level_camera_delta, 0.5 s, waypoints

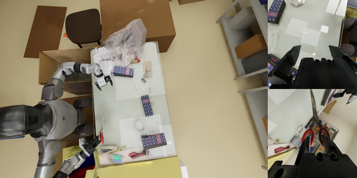R -217 763 -166, 65 37 67, -10 -83 55, 31. L -207 823 172, 22 77 -60, -93 -2 -37, 81. Camera 933, 0 98 19, 100 0 0

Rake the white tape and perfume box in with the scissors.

R591482530499527504469 L499500500500500500501
